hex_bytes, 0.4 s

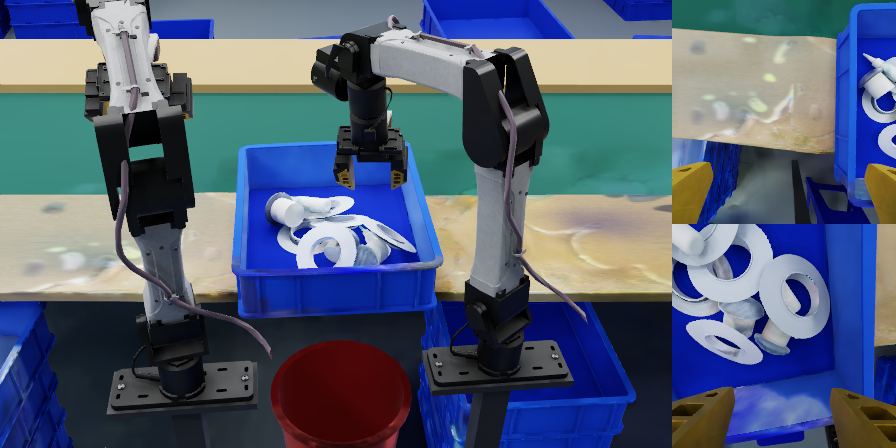R 59 675 1037, 8 99 11, 99 -7 -11, 59. L -288 546 1020, -5 89 45, 100 0 9, 94. Camera 857, 0 59 81, 100 0 0

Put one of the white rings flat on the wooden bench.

5FA378A5C6748EE8F5630800800800800800800000
